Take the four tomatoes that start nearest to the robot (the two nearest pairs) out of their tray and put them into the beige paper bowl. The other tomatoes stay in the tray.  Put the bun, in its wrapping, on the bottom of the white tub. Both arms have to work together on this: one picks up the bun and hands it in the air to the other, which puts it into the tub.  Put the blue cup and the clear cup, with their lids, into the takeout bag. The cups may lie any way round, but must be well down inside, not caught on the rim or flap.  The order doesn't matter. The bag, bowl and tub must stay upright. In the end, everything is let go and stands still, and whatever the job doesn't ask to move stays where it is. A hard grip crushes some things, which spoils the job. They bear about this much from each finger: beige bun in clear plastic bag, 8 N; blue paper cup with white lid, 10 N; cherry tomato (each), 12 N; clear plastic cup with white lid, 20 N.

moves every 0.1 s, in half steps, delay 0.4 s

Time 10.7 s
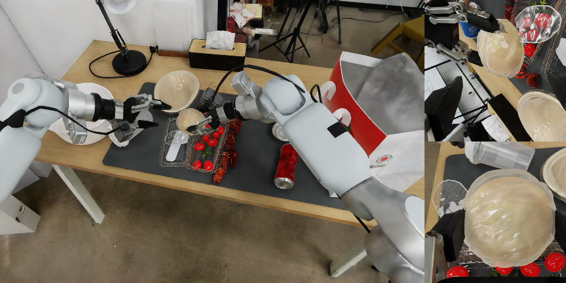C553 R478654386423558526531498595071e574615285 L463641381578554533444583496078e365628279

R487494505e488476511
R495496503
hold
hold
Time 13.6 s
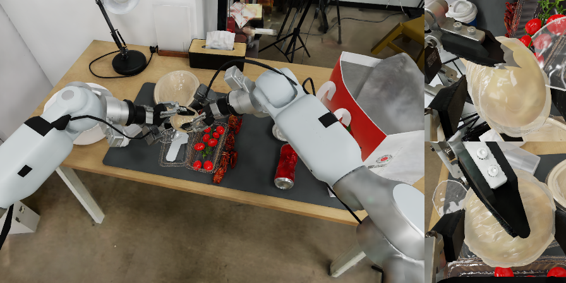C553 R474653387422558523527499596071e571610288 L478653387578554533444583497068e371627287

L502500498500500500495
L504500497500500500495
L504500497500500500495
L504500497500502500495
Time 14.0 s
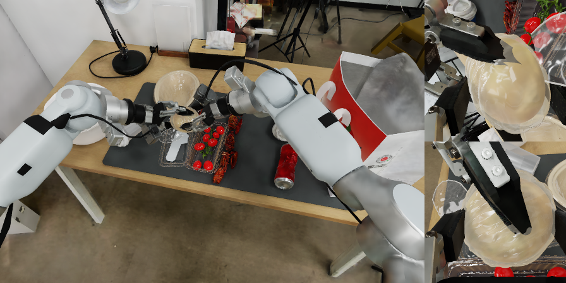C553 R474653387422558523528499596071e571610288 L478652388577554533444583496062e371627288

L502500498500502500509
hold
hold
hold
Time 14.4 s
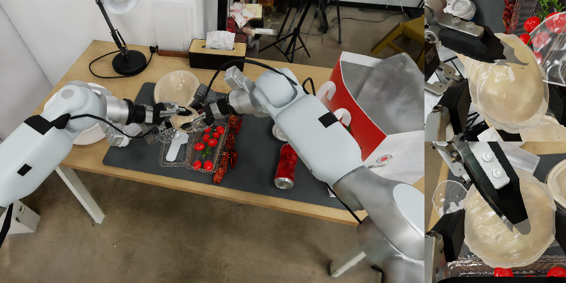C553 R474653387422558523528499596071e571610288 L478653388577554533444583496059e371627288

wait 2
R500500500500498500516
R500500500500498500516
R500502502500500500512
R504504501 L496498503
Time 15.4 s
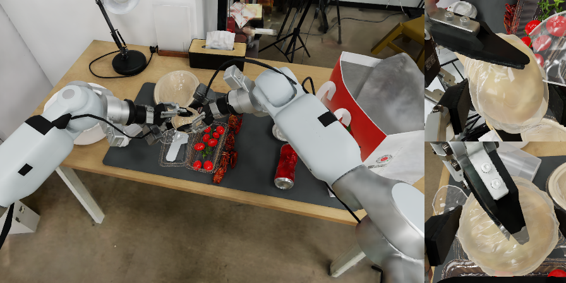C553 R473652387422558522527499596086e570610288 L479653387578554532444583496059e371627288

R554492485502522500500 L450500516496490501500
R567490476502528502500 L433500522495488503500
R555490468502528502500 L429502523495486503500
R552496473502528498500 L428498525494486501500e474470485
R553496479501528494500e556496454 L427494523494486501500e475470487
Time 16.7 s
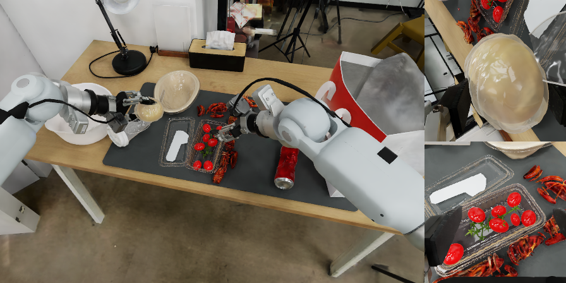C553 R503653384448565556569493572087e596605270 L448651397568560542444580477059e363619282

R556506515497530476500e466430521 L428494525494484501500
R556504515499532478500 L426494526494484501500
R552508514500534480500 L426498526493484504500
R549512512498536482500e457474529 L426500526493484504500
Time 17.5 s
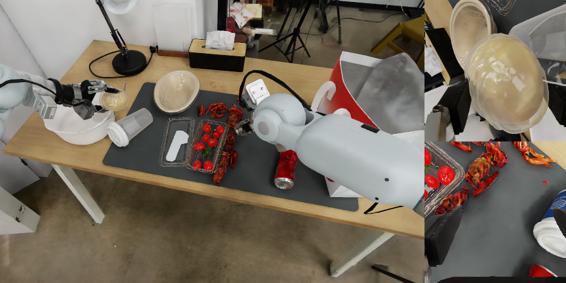C553 R529657389501576565590471533087e589579276 L420649406556566550448575460059e360614280

R546514513502538489500e443494532 L439532521491482504500
R543516512502538489500e439496533 L443540520491484504500
R546506515505536487500 L451552518493486504500
R544508513504536489500 L453558520493488504500
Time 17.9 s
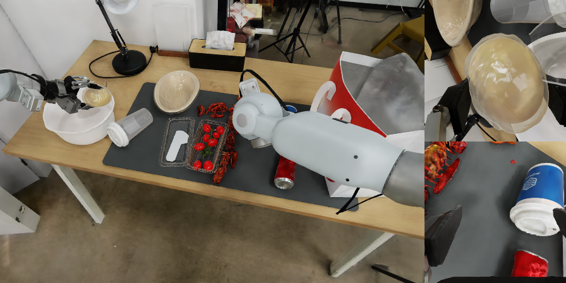C553 R539659391526575561592461509087e579576283 L405651411549569553453572449059e361613281

R524512505501522496500 L463566518492492502500
R505504505502506500500 L470564514494492501500
Re490486500 L474554512496492501500
Re490482500 L479546508496496503500
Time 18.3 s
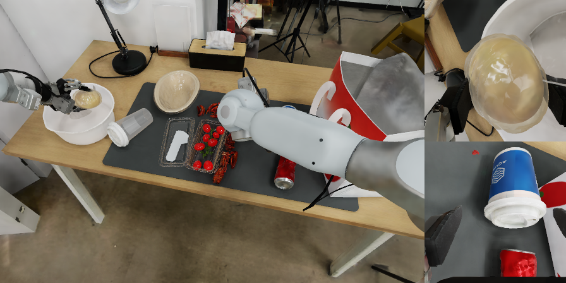C553 R548662392547571553587454483087e569577289 L394659415541574554456568441059e362614284

R498494502 L485542505
R494496501 L491534504498498500500
R496498501 L491528504
L494526501e504494507
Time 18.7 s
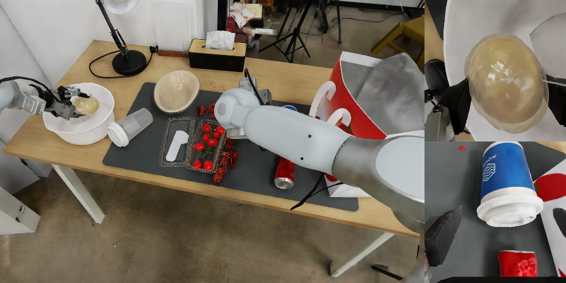C553 R550663393551570550586454478087e565578290 L388669418537576554458565437059e365616286

L496522501498498498500e503492505
L492518502
L491514504
L496516503498500500500
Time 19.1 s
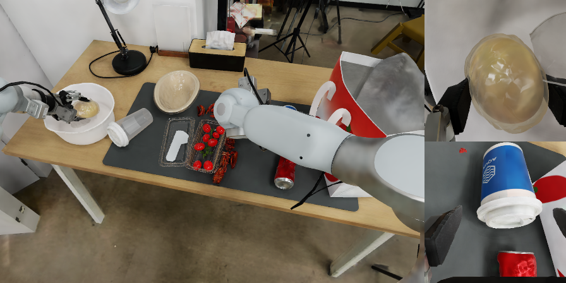C553 R550663393551570551586453478087e564577291 L386675419536576553459565436059e367617288

L498512500
L500506500498500500516
L500504500500500500516
L502502500500500500512
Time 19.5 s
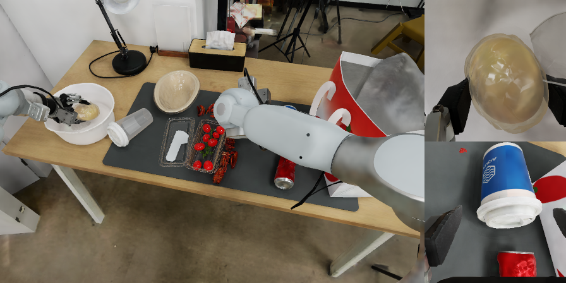C553 R550663393551570551586453478087e564577291 L385678419536577553460564435059e367616289

hold
L502504498
L500504498
L500504498
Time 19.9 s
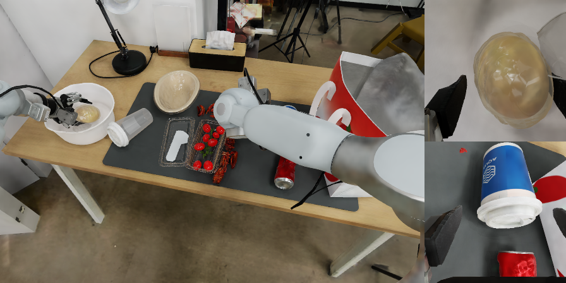C553 R550663393551570551586453478087e564577291 L384679419536577553460564435072e368617289

hold
hold
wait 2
L500492492495504515500
L500484482488510531500
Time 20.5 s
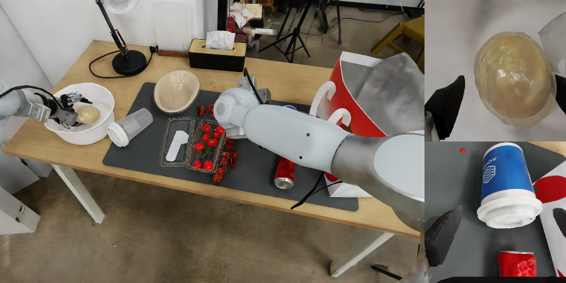C553 R550663393551570551586453478087e564577291 L384679419536577553460564434074e368616289

L509460484491516535500
L510454488494518532500
L509454486496520531500
L509452486499520533500
L510458490501518524500
L511468492502516518500
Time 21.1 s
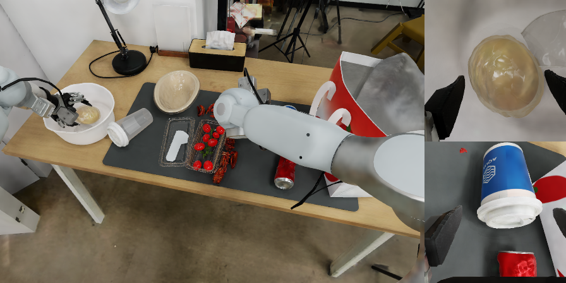C553 R550663393551570551586453478087e564577291 L383676415523587544443549434074e368613291

L508470490502518522500
L518464488503524526500e488470492
L528460488507528525511e483468489
L528462488510530527511
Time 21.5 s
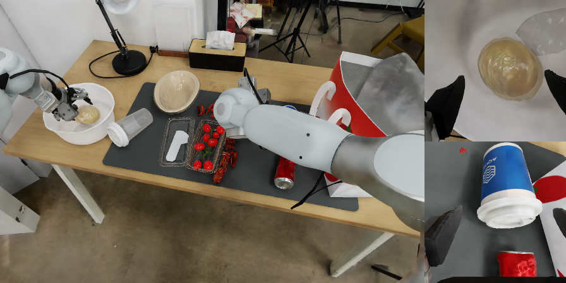C553 R550663393551570551586453478087e564577291 L385669412510591540427534441074e368609292

L536470486509532525508
L545472489511532522500
L543474489512532520500
L545476489512532520500e482460483
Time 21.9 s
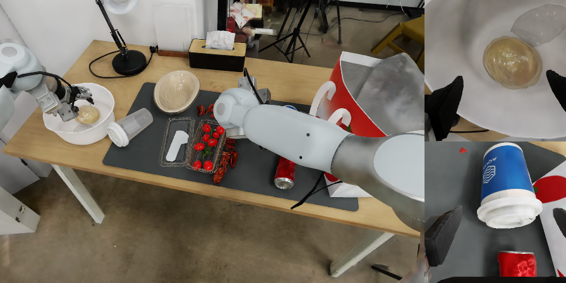C553 R550663393551570551586453478087e564577291 L388663410500591542413521455080e366605290

L542478487512532520500
L547478488512534520500
L544484485508534521500e489446488
L545486482506534521500
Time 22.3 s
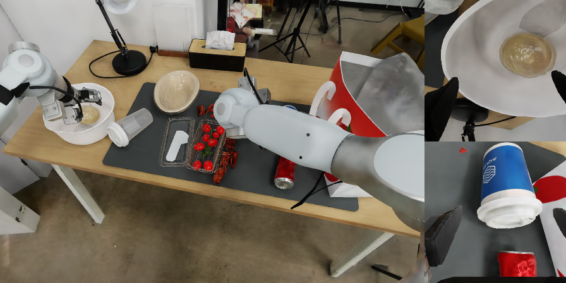C553 R550663393551570551586453478087e564577291 L396659408496587549403509477085e363602287

L541488481506534521500
L540492477504534520500
L539496473502532522500
L539496473501532522500
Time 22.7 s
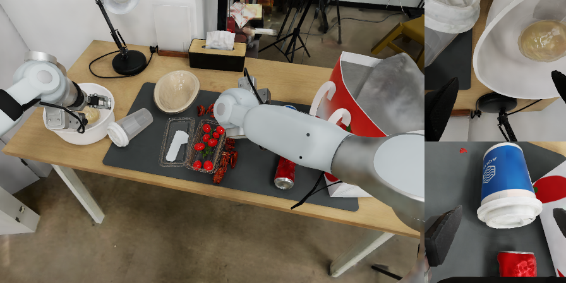C553 R550663393551570551586453478087e564577291 L405656405496583556400495501085e360593285

L547500470497534523500e520428506
L539500472497532523500
L535502472496530521500
L527506474496524519500
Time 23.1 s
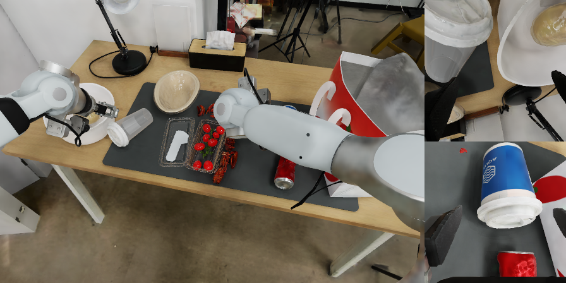C553 R550663393551570551586453478087e564577291 L412655401497581559405480523085e361582284

L522502479497520515500
L514500489500510508500
L511500492499508506500e521462504
L512502489497510507500e527454505
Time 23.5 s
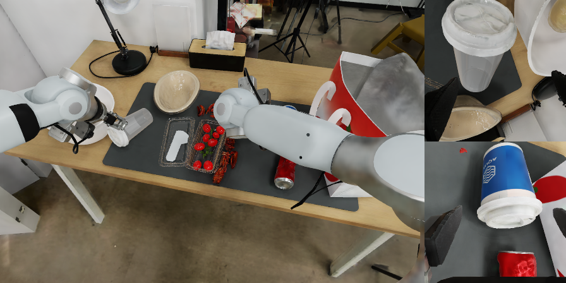C553 R550663393551570551586453478087e564577291 L420657395497582557417467544085e365571285

L510498490498510509500
L508500490498508509500
L512502489497508507500e527462505
L512500491497510507500e533452503
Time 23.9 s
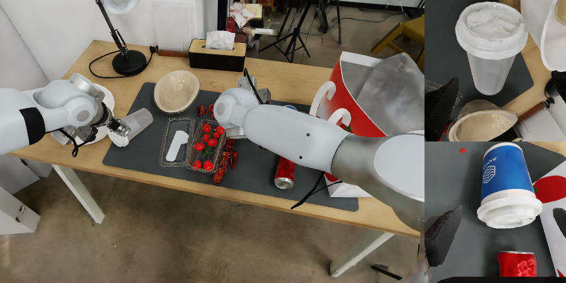C553 R550663393551570551586453478087e564577291 L424658392497583556423462552085e369564286

L507496493499508506500
L502496498
Le510486500
L502496502e510486500
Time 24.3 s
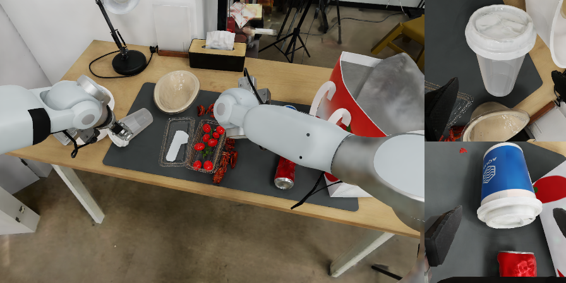C553 R550663393551570551586453478087e564577291 L426659390496584554429460557085e373558287

L502494502
L502496502
hold
hold
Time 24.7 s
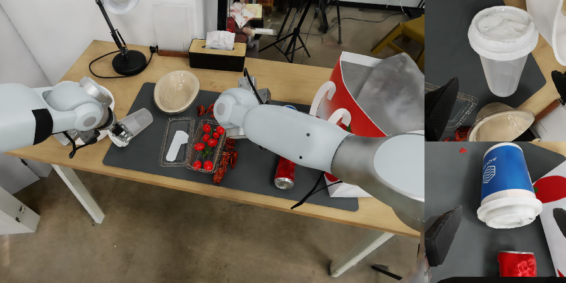C553 R550663393551570551586453478087e564577291 L426659389496584554431458559085e376554288

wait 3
R514516520499498496500 L499524516500498502500
R529534541497496495500 L497548533503496504500
R535542540497496495500 L493558534503496504500
R537542533 L492556532e553498540
R537546531497500496500 L495554536500496502500e559496541
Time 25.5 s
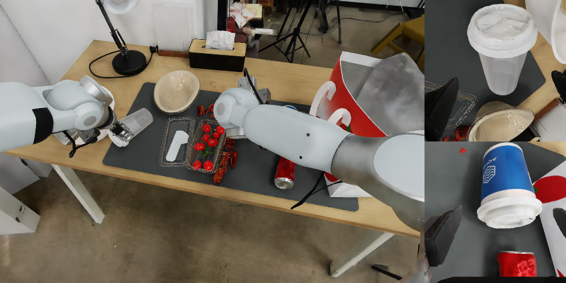C553 R550663394551569551586453478087e564578291 L427659390496584555431458559085e377553289

R537550523 L486552533
R536550517500500500500 L486552531
R533540510502500502495e512534498 L491542526500500500495
R527534503500502502495e514530497 L494532522500500500495
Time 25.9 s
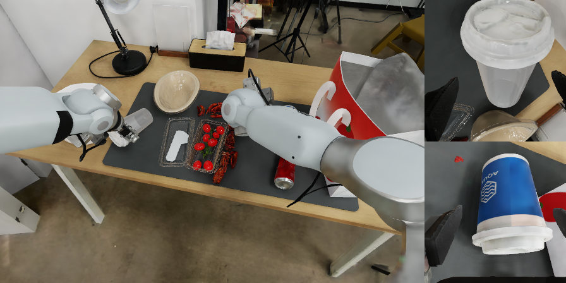C553 R556670402551568552585451481087e561583293 L427669396494583556430457557085e384555296

R514522499501502504495 L496518511500498502495e521502512
R506508499500502502495 L499506504500500502495e518494507
R504504497500500500495 L498500500500500502495
R502504498498500500495 L496500501500500500495
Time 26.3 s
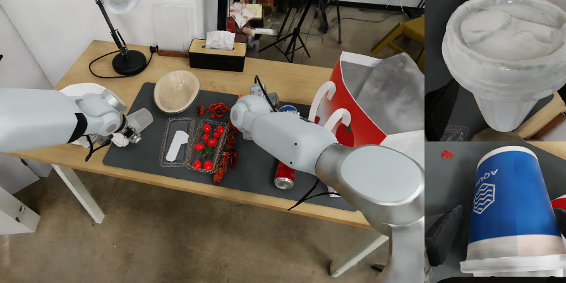C553 R562678406551568552585450481085e560589293 L425678402493583556430456556083e390559301

R500504498498500500495 L498500502500500500495
R502506498498500500495 L498500502500500500495
R500504498500500500495 L498500500500500500495
R498504498500500500495 L500502500500500500495
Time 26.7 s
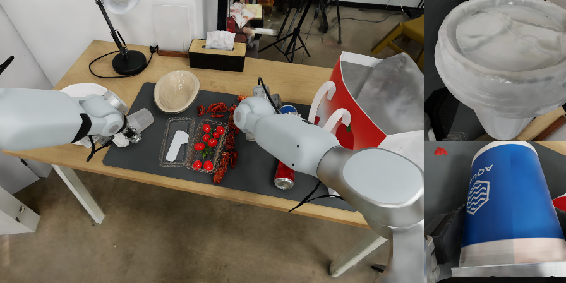C553 R563679406551568552585451480079e561591293 L425679403492583556430456556077e393559303

R498504498498500500495 L500502500500500500495
R482480504500500500508 L501478487500500500508
R464456512502498502500 L503454475
R446428523506496501500 L505430466502498500500
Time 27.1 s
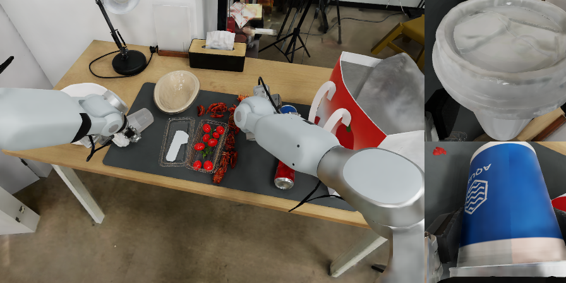C553 R563679406551568552585451480076e561591293 L425679403492583556430456556075e393559303

R445410530508498498500 L508422460
R465440519506500499500 L507452474e498458472
R490470510 L504482491e510476490
R509490502 L499502494
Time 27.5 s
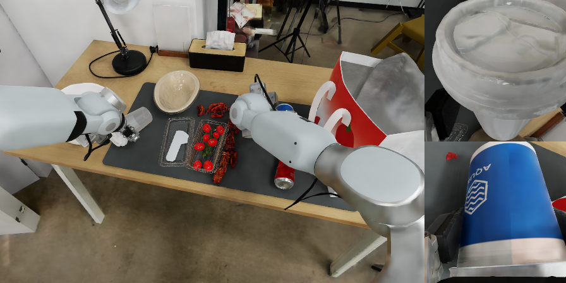C553 R558675407550569552586452481076e559589294 L425674400492583556430456556075e391555300

R509492502
R507492503
R505492503
R505494503
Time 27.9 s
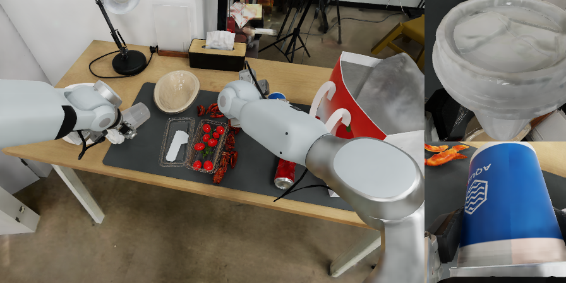C553 R552667409550568555586453481076e556586295 L426666396491582556429455555075e390549295

R502496502
hold
hold
hold
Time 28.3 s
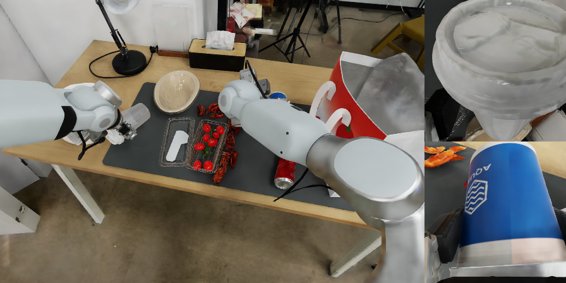C553 R552666409550567555586452480076e556586294 L426666396492582556429455555075e390549295

hold
R495472503502488502500 L523488493507508494500
R489444506505476503500 L548476486512518487500
R491424506505472505500 L561472479513522485500
R486428501503472505500 L563474477513522485500
R485430497503472505500 L567476476513520485500
R487430495505472503500 L565476478511518485500
